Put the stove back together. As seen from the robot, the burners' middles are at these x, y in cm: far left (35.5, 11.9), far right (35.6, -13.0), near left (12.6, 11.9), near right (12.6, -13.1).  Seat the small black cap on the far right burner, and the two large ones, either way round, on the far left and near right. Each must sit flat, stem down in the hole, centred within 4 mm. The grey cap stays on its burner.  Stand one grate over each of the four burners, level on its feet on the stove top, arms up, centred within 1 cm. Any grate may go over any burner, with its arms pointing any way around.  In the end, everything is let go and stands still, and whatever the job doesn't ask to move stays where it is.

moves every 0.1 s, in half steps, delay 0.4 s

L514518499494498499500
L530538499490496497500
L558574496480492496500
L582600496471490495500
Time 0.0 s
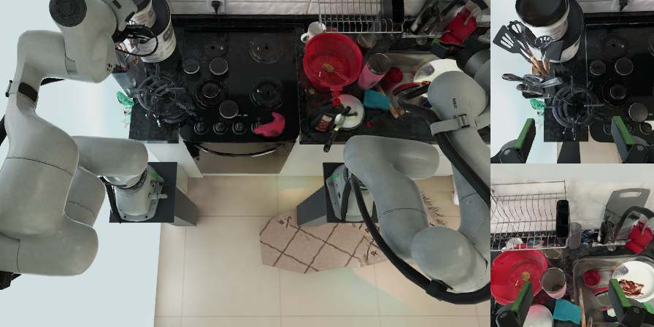C574 R650699406499555584600501500091e605667246 L411697405498587550600502501091e395654255

L604624496463488491500
L616638499459486490500
L625644502457484488500
L629644506457484488500
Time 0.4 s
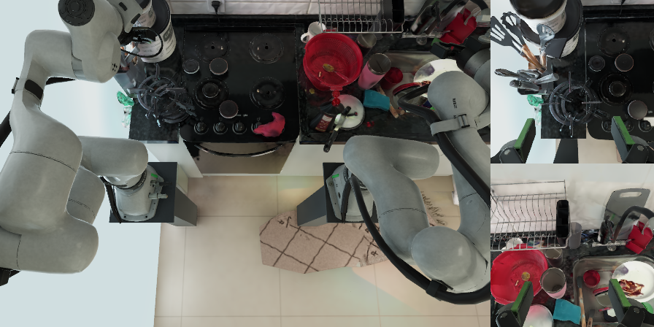C574 R650699406499555584600501500091e605667246 L414703405497589545600502503091e396651258

L633642509457484488500
L638642511455484488500
L640644513455484488500
L642646513454482486500
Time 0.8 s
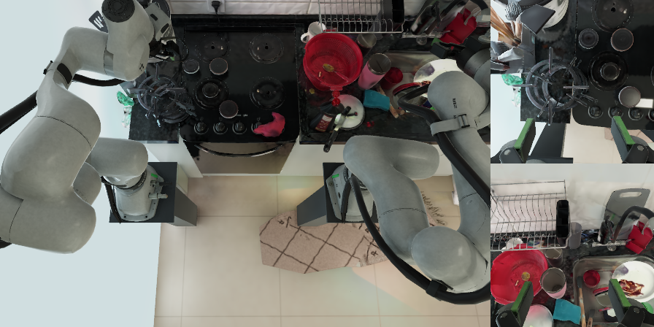C574 R650699406499555584600501500091e605667246 L428723402497596527600500509091e398641271

L642648515454482486500
L640650515452480486500
L636646517452480486500
L632644519453482488500
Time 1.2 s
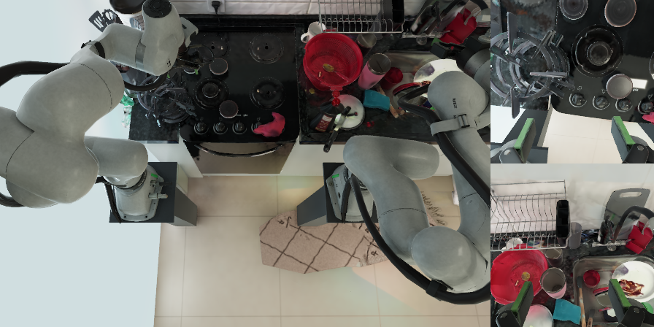C574 R650699406499555584600501500091e605667246 L444744400499600506599500516091e403630297

L610628520461484490500
L594612517467486491500
L573602509479490494500
L560594502490494497500
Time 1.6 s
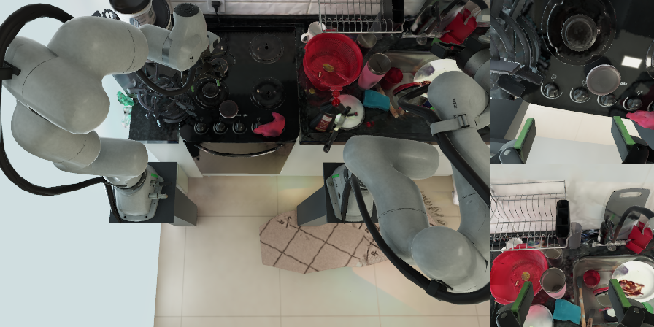C574 R650699406499555584600501500091e605667246 L462765399504599483597500524091e407629329

L544580498
L534568497
L520542504
L513522511
